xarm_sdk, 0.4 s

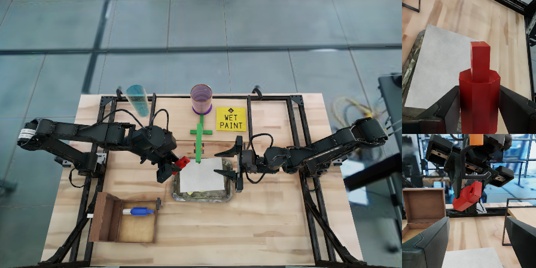R -42 -55 248, 6 100 -1, 100 -6 0, 50. L -43 82 233, -15 -69 -70, -91 -19 37, 32. Camera -300 -7 1038, 42 1 -91, 0 -100 -1
right.set_servo_cartesian([-41.6, -54.7, 248.0, 154.1, -89.4, 112.5])
right.set_gripper_position(522)
left.set_servo_cartesian([-43.4, 81.8, 232.7, 152.1, -37.1, -60.7])
left.set_gripper_position(336)

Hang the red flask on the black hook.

right.set_gripper_position(527)
left.set_servo_cartesian([-14.0, 79.8, 255.3, 149.8, -42.0, -56.4])
left.set_gripper_position(0)
